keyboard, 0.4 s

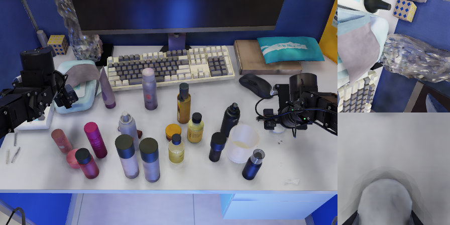R 328 696 483, 0 90 44, 100 0 -1, 49. L -311 549 562, -15 49 86, -30 -85 43, 87. Camera 710, -1 80 60, 100 1 0

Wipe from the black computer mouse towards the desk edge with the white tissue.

R> d7 s53 x42
